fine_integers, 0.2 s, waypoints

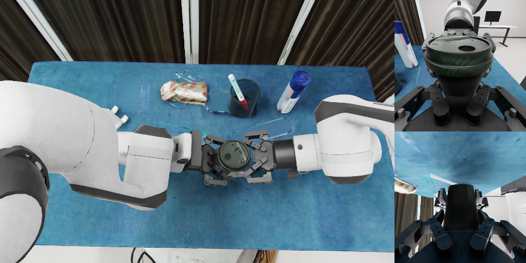R 444 -73 120, -9 93 -34, -100 -10 1, 71. L 446 -81 79, 8 -94 -34, -100 -9 0, 59. Camera 210 2 845, 38 4 -92, 11 -99 0
44378,-7321,11980,-15458,14077,10851,7148,44576,-8127,7921,15385,-14078,10713,5943

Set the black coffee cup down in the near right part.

44295,-7290,12424,-15403,14107,10830,7163,44547,-8166,7985,15397,-14080,10711,5924
